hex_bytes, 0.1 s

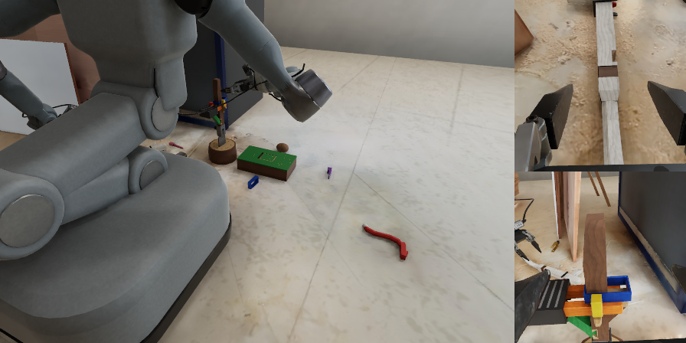R -120 409 1240, -83 26 50, 51 -2 86, 101. L -652 683 1214, 63 69 37, 50 1 -87, 64. Camera 755, 0 56 83, 100 0 0

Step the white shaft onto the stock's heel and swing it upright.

8008008008008008000088007F9800800800800617
